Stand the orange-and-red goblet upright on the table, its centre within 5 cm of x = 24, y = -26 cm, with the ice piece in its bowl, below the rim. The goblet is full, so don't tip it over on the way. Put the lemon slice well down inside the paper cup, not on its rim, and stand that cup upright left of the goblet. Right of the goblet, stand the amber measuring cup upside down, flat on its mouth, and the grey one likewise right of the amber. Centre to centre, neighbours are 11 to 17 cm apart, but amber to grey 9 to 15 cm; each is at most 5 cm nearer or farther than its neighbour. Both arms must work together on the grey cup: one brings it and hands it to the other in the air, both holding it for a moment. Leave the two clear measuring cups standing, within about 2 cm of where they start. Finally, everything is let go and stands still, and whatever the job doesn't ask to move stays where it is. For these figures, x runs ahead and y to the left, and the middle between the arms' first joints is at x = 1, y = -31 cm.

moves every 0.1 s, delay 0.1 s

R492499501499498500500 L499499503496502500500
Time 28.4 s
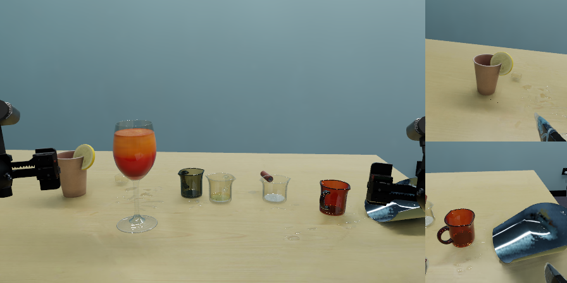C513 R573549396502515599599511497088 L420542397495509599600492506088

R484497503499495499500 L499499506491503501500
R465492506499490497500 L498495515481508502460
R450484509499486497500 L497493522472512503460
R437480512499483496500 L496494532465516503460
R433478514499482497500 L496497537461518503477
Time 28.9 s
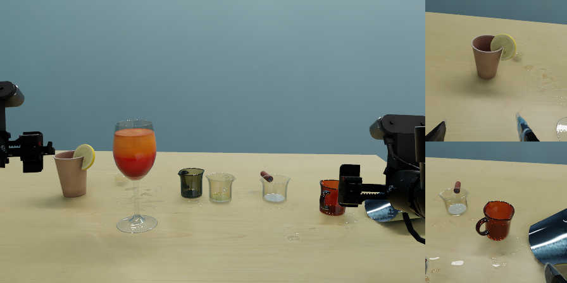C513 R556550398484523596599507514088 L417540404503538593600494499050

R429478514500481497500 L494503546460518503489
R428478514499480497500 L492507551461517504500
R427479514499480497500 L490511557466515503500
R425481513498479497500 L490513559470514503500
R424483511497478497500 L489514559476511503500
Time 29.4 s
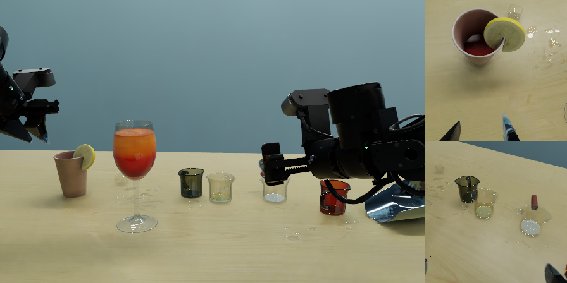C513 R522543404456531584589502545088 L411541431519583553597491479033

R424483511497477496500 L490514557480509503500
R425486510496477495500 L492511542485506502500
R425488509495477494500 L495510527489505501500
R434490506496479495500 L498504509493503500500
R442491505496481496500 L500501499496501500500
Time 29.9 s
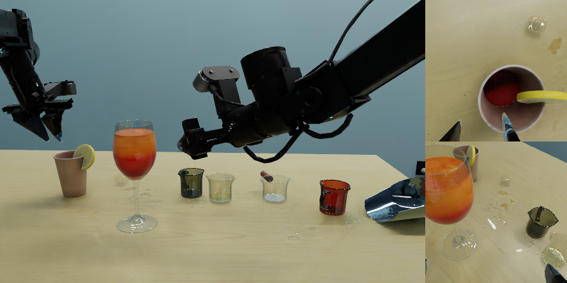C513 R487536410433540562568501573088 L407547456521593530595488470033

R463495502498488497500 L501499495
R478497500499492498500 L501499497
R491498499500496499500 L501499497
R496497499 L501499497
R499497499 L500500498
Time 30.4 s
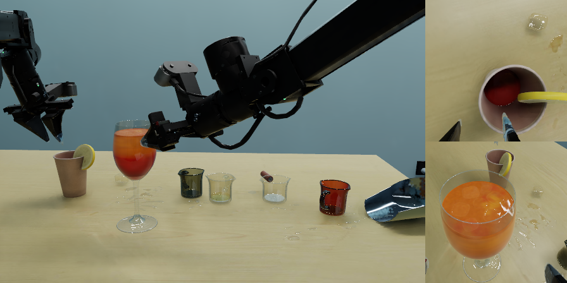C513 R474536411426544550557501582088 L407547456521594528594488469033

R499496499
R499496500
R499497500
R499496500
R499497500
R499498500
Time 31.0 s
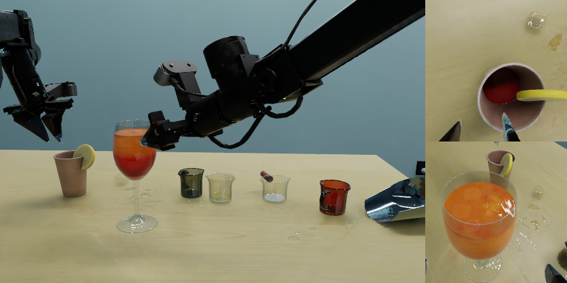C513 R474535411425544550556501583088 L407547455521594527594487469033

hold
hold
R495501500 L500504501
R491502501 L500509503
R481508507 L502520507
R473513512501500500500 L504529511502500500500
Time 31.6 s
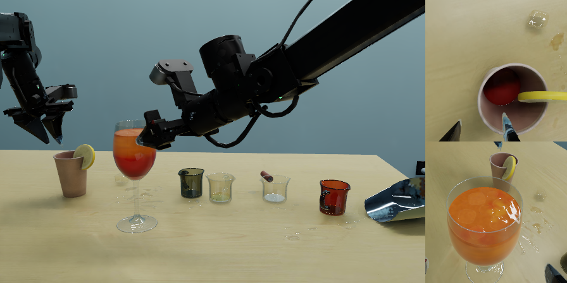C513 R471535411425544549555501584088 L407549455522594527594487470033

R470516517 L506530512
R471515518 L506524513
R479510516 L504512510
R485507511 L502507505
R493502506 L501503502500500500468
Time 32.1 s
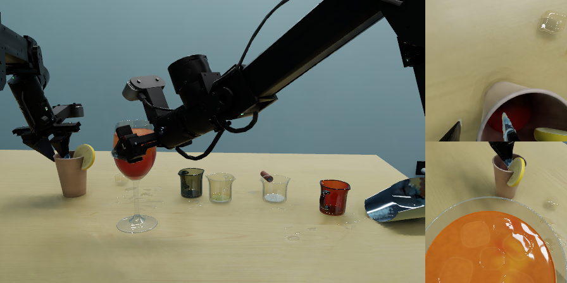C513 R459542417425544549554500584088 L409560459521593528594488469033

R497500503 L500502501500499500468
R499500502500501501460 L500502501500499500481
R500501502500501501460
R500501501500501501460 L501498501
R500500501500501501460 L501496501
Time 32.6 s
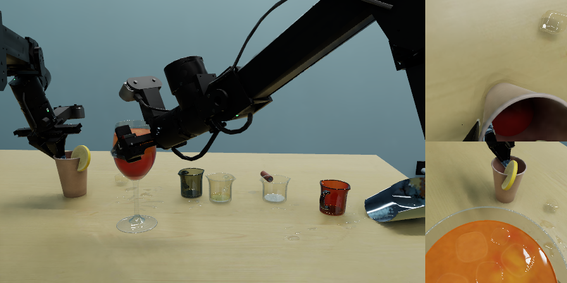C513 R458542418425544549555500584077 L409561459521594528594488469005

R500496501500501501460 L503490496500497500497
R500492500 L505485491500495500497
R506487494 L512484475501487499497
R512483488 L518485464502480499497
R522484477 L523489456502473499497
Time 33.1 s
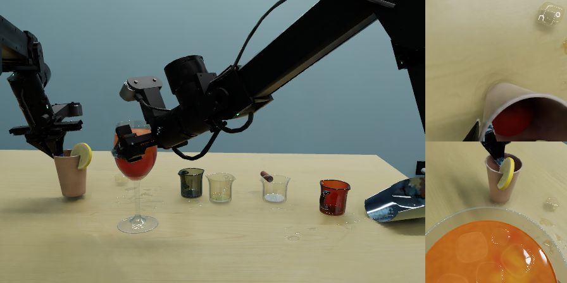C513 R458542418425544549555500583077 L410558454519594528596488477005

R528483470502501502490 L525492454503470499497
R532483466503501504490 L524495450503467499497
R532483465503501505490 L524496450503466499497
R531484468503501506490 L523496450503466499497
R529485470504501506490 L523497449502465499497
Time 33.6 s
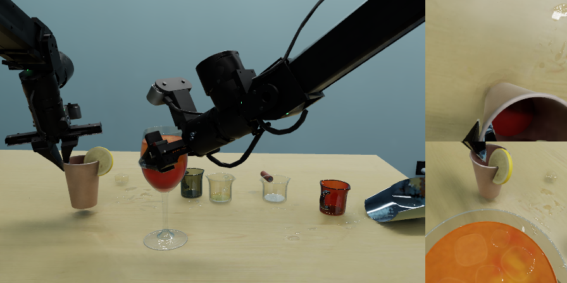C513 R475542401427549549556500583077 L425556426503594534596489524005

R520489480504501505490 L522498448502465499497
R513495487504501505490 L521500445501465499497
R505497495503501505490 L521500443500464499497
R501500499502501503490 L520500443500464499497
R500501500 L515504451500468500497
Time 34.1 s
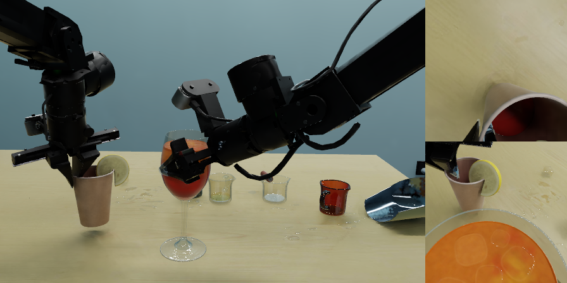C513 R483542393426544551556500583077 L438555400487594532574488566005

L511508459500472501497
R500501500500500501514 L504510475501480502497
R500501500500500501512 L499511487501487502497
R500501499499500500510 L496508497502494502497
R501502499 L497505500502498502497
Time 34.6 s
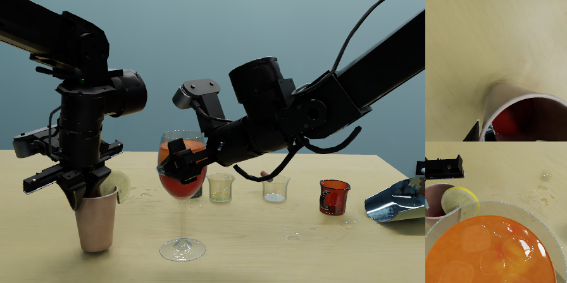C513 R483541393425542552557500582087 L444559386479594525551489585005

R501503499 L497502502502499502497
L496500502502499503497
L496499502501499503525
L495500502501499503525
L496500501501500502518
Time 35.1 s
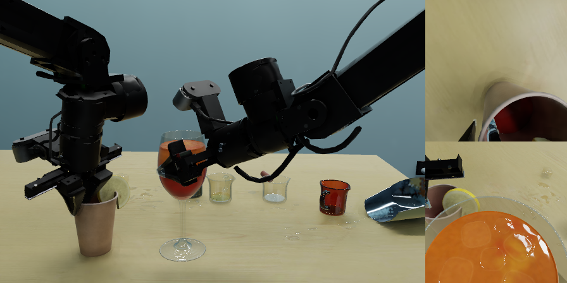C513 R483542393426543551557500582087 L443560386478594526549488586018

L496499500
L497500500
L498500500
hold
hold
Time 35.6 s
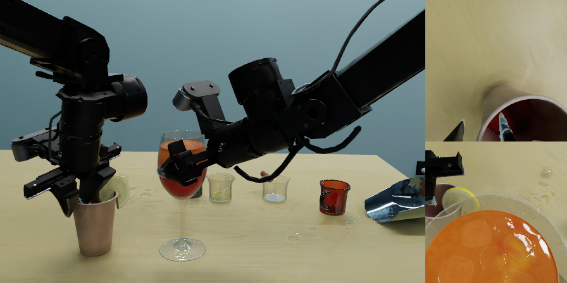C513 R483542393426543551557500582087 L443560386477594527549488586028

hold
R504498497 L501495498
R509495494 L502489496
R520490486 L505479495500498500500
R528488480 L506473494499497499500
R533488487499498498500 L505477498497488496505
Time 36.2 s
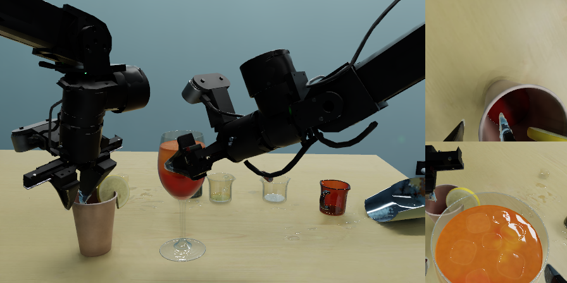C513 R488538390425542551557500582087 L444555385476594526549488586028

R534490496498496496500 L503484502493480494505
R539495516497491491500 L504490509490469489500
R542495530496486488500 L504492512488463486500
R538499545494484485500 L505493514487459485500
R531506549493483484500 L506493513486458484500
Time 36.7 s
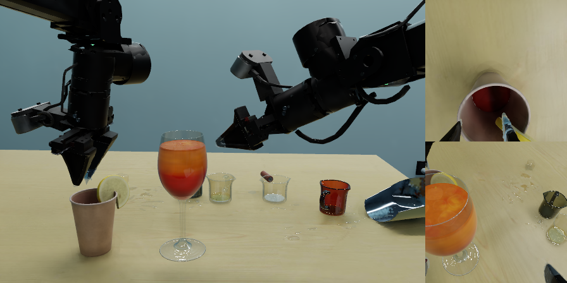C513 R506532399426551544550499586087 L446548390482598507510494599032

R516518554493486484500 L507492513486457484500
R504524556493488485500 L507491513486457484500
R488530556493492486500 L507491513486457484500
R480533555494496488500 L508491513486457484500
R470536552495500489500 L508492511488463486500
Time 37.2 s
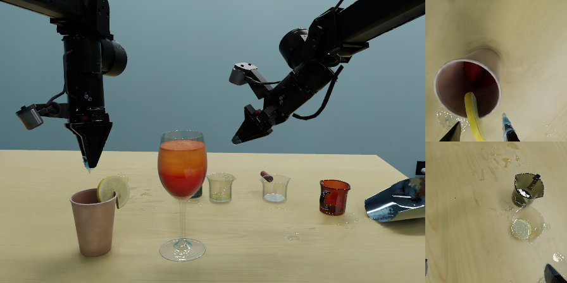C513 R509540428434571527537499593087 L447544399507598484447517583032

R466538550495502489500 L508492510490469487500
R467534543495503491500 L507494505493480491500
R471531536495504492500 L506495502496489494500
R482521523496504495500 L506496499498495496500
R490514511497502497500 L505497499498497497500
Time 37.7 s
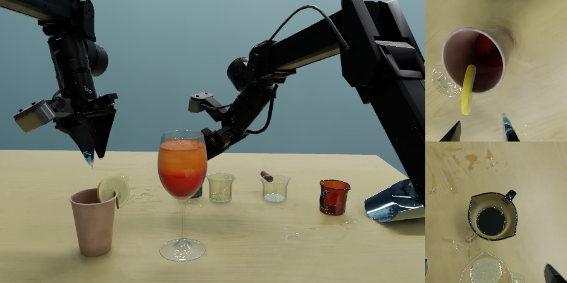C513 R493556450446581524539499592087 L448543403525595481425531558032

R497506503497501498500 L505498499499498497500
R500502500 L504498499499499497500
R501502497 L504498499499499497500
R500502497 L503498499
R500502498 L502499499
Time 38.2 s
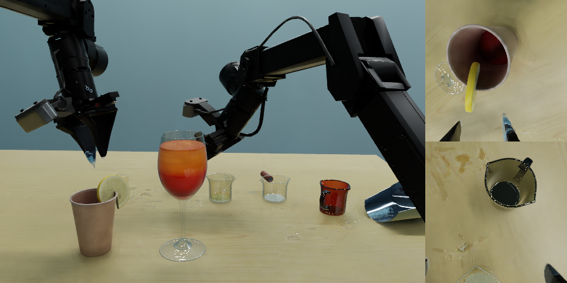C513 R492557453448582523541500591087 L449542403527594480425533557032

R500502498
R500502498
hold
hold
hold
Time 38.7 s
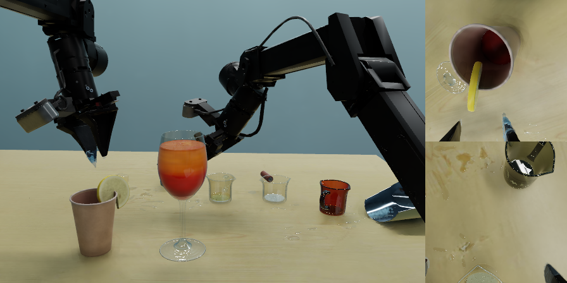C513 R492558452448582523541500591087 L449542403527594480425534557032

hold
R495502506502502504500 L503502498501503501500
R489503513504503508500 L507504495501506502500
R478503527510507516500 L511514492502509503500
R468502538514509523500 L513522490504511504500
R471501536512509522500 L510524494504508503500
R475497529510507519500 L506522498503504502500
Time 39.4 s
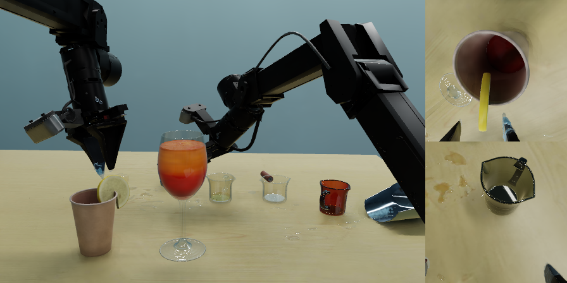C513 R484563461438570536549499587087 L454548399523595478430532564032

R486495516506503511500 L502514500502501501468
R493494507504501506500 L500507501502501501468
R497495502502500503500 L499502502502501501482
R498495501 L499501501501500501494
R498494501 L499498502501500501494
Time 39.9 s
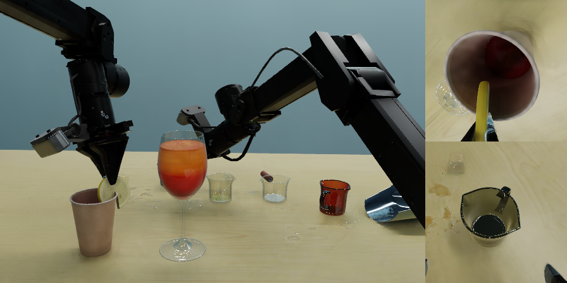C513 R480563466432560543554500584087 L455552398522595478431531566007

R498494501 L498495502501500501494
R498495501 L497486503
R499496500 L496479504
R499496500 L495476503
R500497500 L494477502500501501494
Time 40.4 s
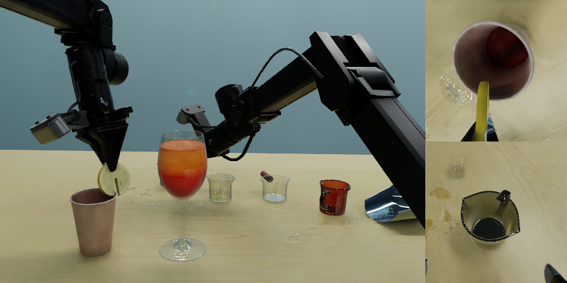C513 R479563467431558543554500584087 L455546400522595480431530566007

R500498500 L492484495504501505494
L490491489507501509494
L488497483512500514494
L488500481516500516494
L490501487513499513494
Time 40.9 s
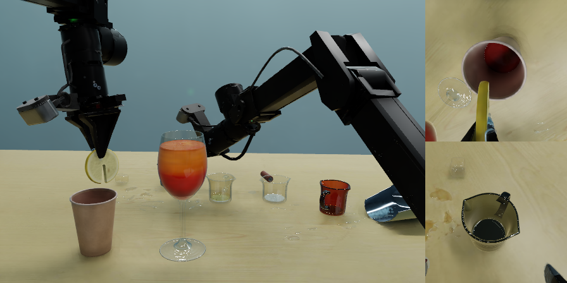C513 R479562467431558544553500584087 L451540395511599489429515569007

L492501495510499509495
L495502501505499505495
L497501503503500503495
L498501503
L498501503
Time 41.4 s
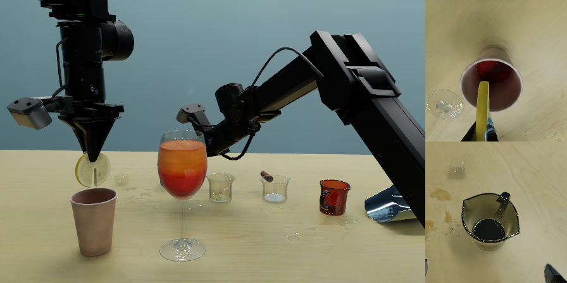C513 R479562467431558544553500584087 L450540391502600499428502570007

L499501502
L499501502
L499501502
hold
hold
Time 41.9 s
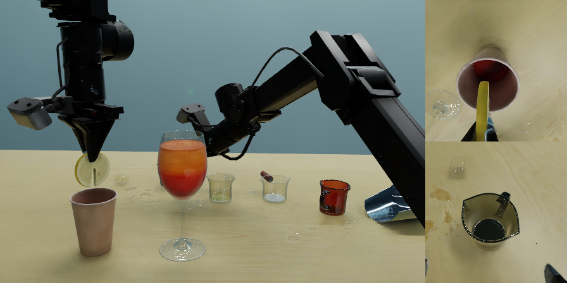C513 R479562467431558544553500584087 L449540392501600500428501570007

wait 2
R497502503 L500503500
R493505505 L500507500
R484513510 L500518500
R477525514 L501526501
R476531514497500498500 L501532502
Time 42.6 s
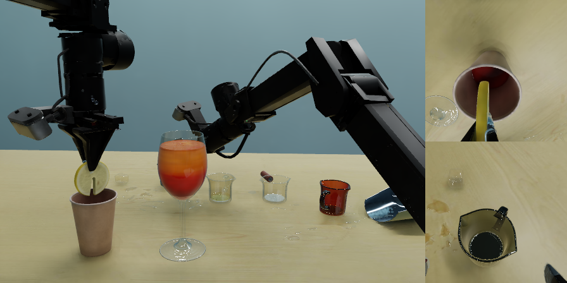C513 R475562470430556544553499585087 L449546391500600499428501570007

R478530514497501498500 L502535503
R486522511498501498500 L502531503
R493516507 L502526504
R498511503499501498460 L501516503
R501508501499501498460 L501509502
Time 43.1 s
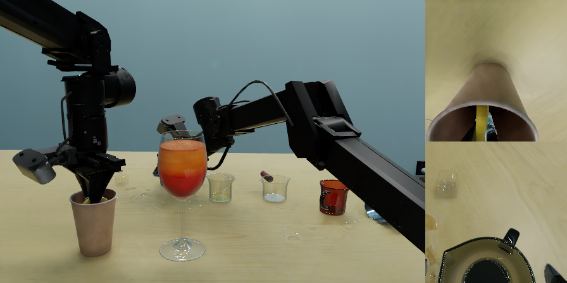C513 R467570474430557543552500585087 L449559391500600499428501570007

R501508500499501499460 L501503501500499500514
R501508500499501499460 L500503500500499500513
R501508501499501499460 L500502500500500500510
R501508500499501498460
R502503500499501498460
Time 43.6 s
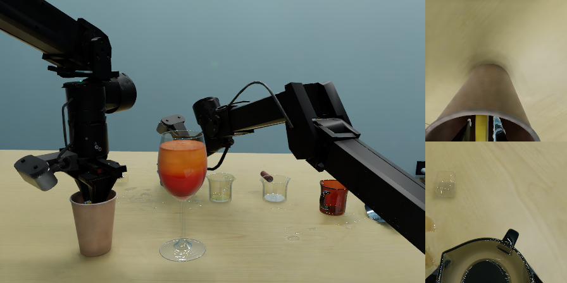C513 R466570475430557544553500585054 L449561392500600500428500569019

R502498500
R504486496498501502490
R506475494498502505490
R514462484495505517490
R520450479495508527490
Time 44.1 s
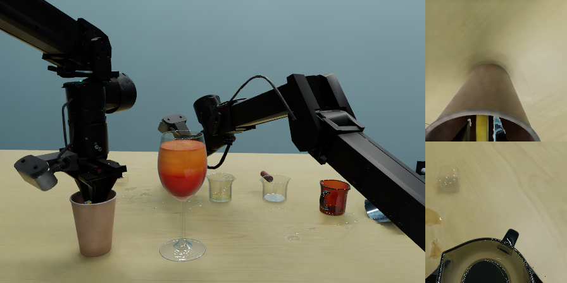C513 R469569471431559542556506583054 L449561392500600500428500569019

R524439477494510538490
R526437477493512544490
R525439478490510547490
R522439480489508547490
R520437484488506547490
